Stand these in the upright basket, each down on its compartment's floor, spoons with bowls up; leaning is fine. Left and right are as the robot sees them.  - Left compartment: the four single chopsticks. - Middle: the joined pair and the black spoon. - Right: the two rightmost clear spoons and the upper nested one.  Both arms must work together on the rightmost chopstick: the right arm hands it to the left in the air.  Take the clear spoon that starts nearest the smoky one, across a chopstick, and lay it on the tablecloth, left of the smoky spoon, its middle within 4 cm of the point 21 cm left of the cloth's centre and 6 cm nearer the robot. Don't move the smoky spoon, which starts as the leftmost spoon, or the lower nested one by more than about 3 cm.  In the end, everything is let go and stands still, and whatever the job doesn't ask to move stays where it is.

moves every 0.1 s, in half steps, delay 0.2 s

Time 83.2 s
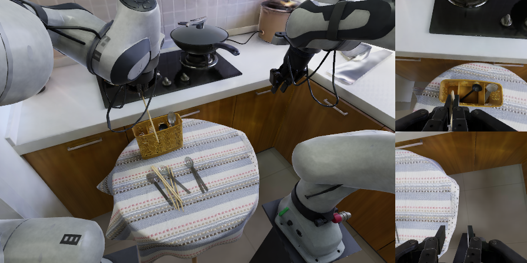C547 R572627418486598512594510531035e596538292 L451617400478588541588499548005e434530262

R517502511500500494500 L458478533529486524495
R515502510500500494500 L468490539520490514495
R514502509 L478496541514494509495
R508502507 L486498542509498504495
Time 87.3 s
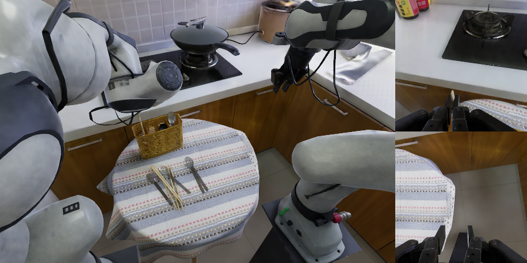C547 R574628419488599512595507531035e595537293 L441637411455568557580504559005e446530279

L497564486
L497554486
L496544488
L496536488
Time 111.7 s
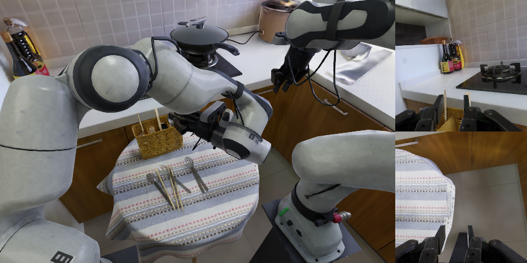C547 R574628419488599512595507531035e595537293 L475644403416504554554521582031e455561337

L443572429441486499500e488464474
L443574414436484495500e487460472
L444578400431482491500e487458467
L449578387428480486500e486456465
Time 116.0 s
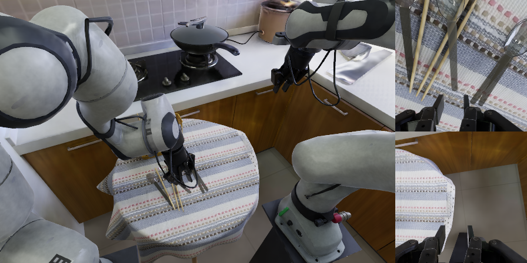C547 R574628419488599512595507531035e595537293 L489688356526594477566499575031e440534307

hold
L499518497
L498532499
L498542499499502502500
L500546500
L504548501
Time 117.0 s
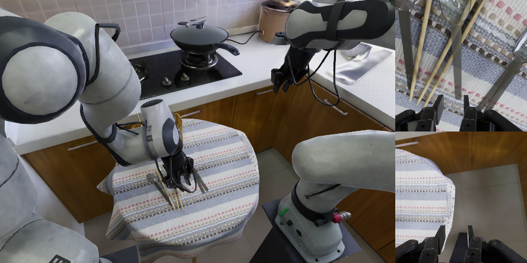C547 R574628419488599512595507531035e595537293 L487693355525594479567499574031e441536310

L516532508
L515530510
L517526511
L519526511
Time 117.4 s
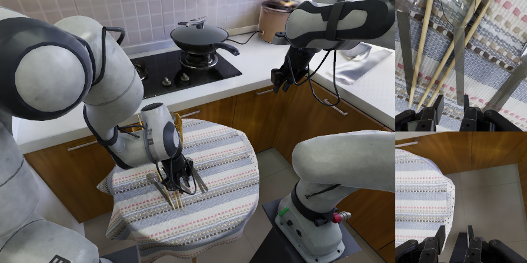C547 R574628419488599512595507531035e595537293 L487696355525594479567499574031e442537312

L519522511
L519520511
L519520511
L519518511
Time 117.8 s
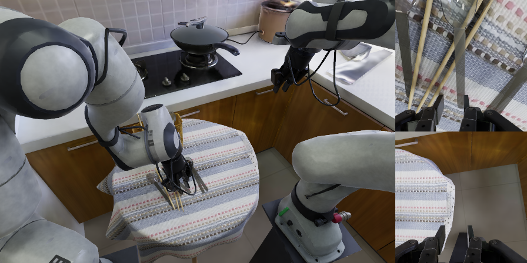C547 R574628419488599512595507531035e595537293 L487697355525595478567499574031e442537313

L519518511
L519518511
L520518510
L518518509
L516518508
L515516506
L513514505
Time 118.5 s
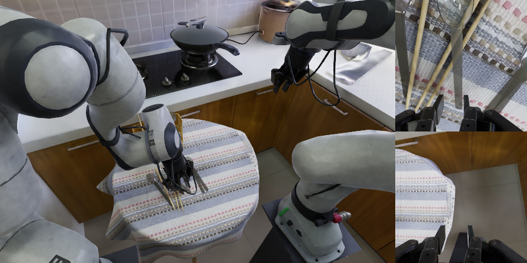C547 R574628419488599512595507531035e595537293 L487698356525594478567499574031e442538314

L513512505
L513510505
L513510505
L513510505
L513510505
L513510505
L511510504
L507510503
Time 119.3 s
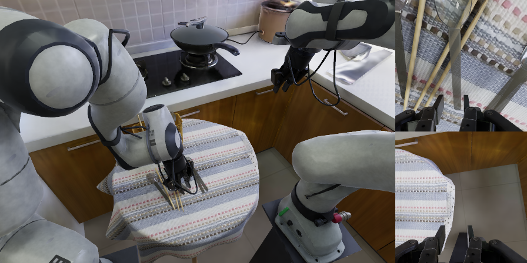C547 R574628419488599512595507531035e595537293 L488698356525594478567500574031e443538315

L504506501
hold
hold
L497496501
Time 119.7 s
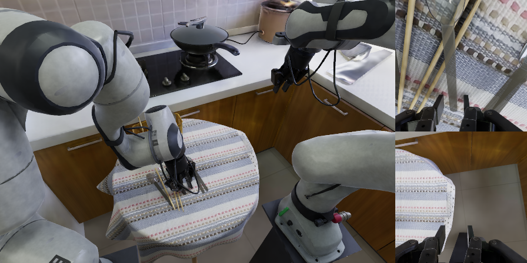C547 R574628419488599512595507531035e595537293 L489700356525594477567500574031e443540317

L496496500
L496496500
L496496500
L497496501
L497496501
L498498499
hold
L498498499500500500469
L498498499500500500469
L498498499500500500471
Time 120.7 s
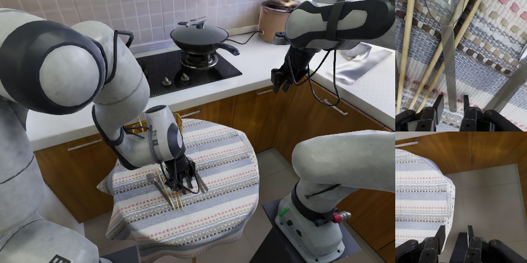C547 R574628419488599512595507531035e595537293 L489700356526594477567500574030e443540317

L496498499500500500488
L496498499500500500489
L496498499500500500489
L497498497500500500489
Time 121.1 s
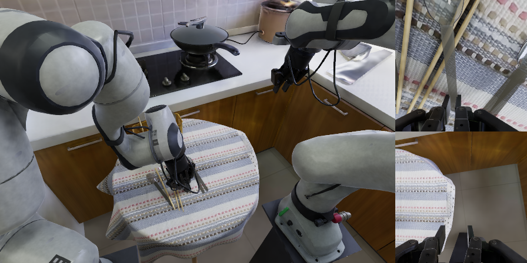C547 R574628419488599512595507531035e595537293 L489700357526594477567500574011e443539317

L497498497
L497498497
L497498497
L497498497
L497482497
L497466497
L495438496
L496412494
L478396485
L456390475
L425408461
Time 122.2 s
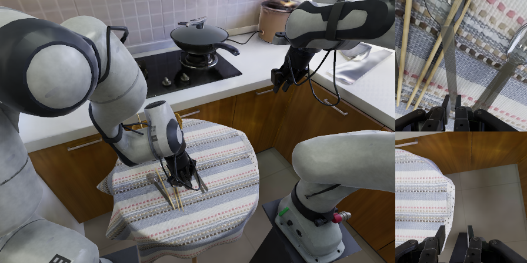C547 R574628419488599512595507531035e595537293 L491694358528594478567498574011e442537313

L401430450498500506490
L409452451497500507490
L404470449498502506490
L404480449498502506490
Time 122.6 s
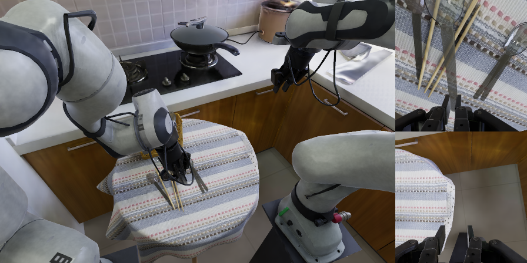C547 R574628419488599512595507531035e595537293 L484683355529593478566497575011e436531301

L415486453
L411492452
L409496451
L419498454
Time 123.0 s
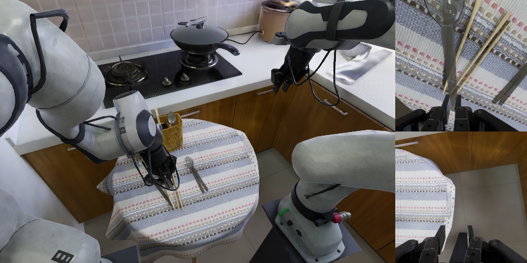C547 R574628419488599512595507531035e595537293 L473682350528593478565499576011e433529293

L417508454
L417516454
L431514463
L442528472
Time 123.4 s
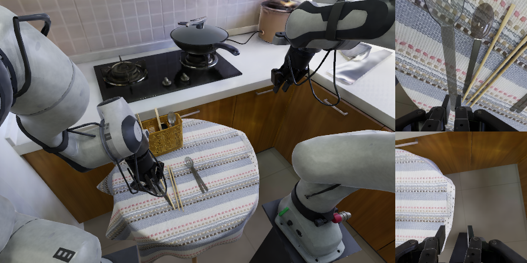C547 R574628419488599512595507531035e595537293 L462684345528593477566499575011e431529290

L458538480
L469542486
L481548489
L488548493
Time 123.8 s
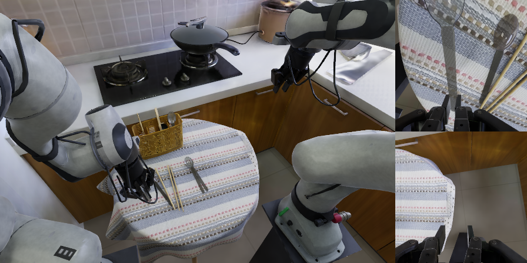C547 R574628419488599512595507531035e595537293 L455688341527594477566499575011e430529291

L491544495
L496536499
L501530503
L506520507
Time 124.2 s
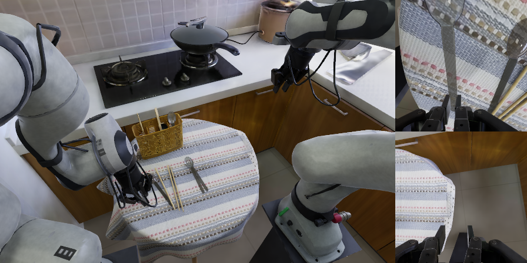C547 R574628419488599512595507531035e595537293 L452694340526594477566499575011e431530298

L508518507
L508520507
L506518507
L506516507
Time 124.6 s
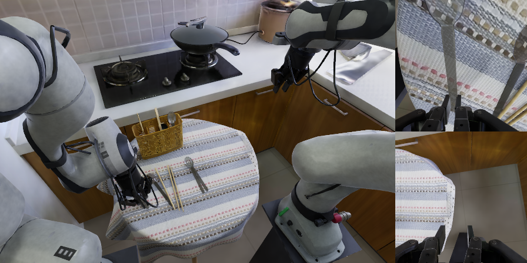C547 R574628419488599512595507531035e595537293 L452697339526594477566500575011e431531302

L506516507
L508512507
L509510505
L507508505
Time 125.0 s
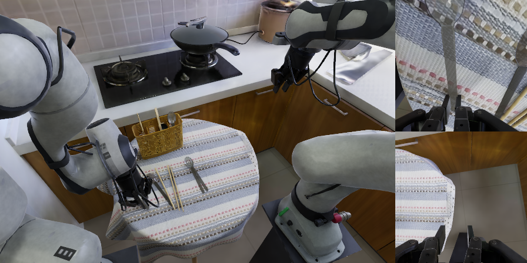C547 R574628419488599512595507531035e595537293 L452699340526594477566500575011e432532304

L507506505
L507504505
L507504505
L507504505
L507504505
L507504505
L507504505
L505504504
L503504503
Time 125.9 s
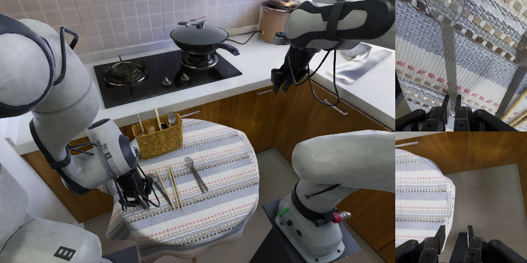C547 R574628419488599512595507531035e595537293 L452699340526594477567500575011e432532305

L499504502
hold
hold
hold
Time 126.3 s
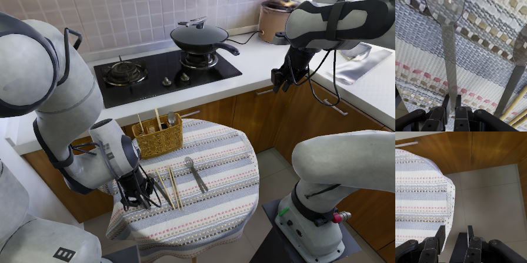C547 R574628419488599512595507531035e595537293 L453700340526594477567500574011e433533306

hold
hold
hold
hold
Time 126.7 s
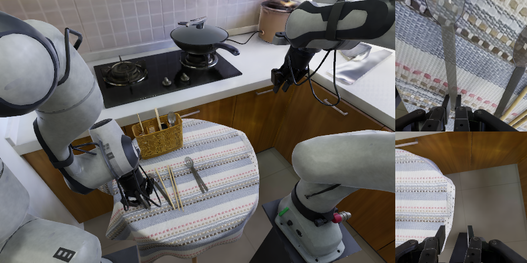C547 R574628419488599512595507531035e595537293 L453700340526594477567500574011e433533306

hold
hold
L500498500500500500517
L500498500500500500517
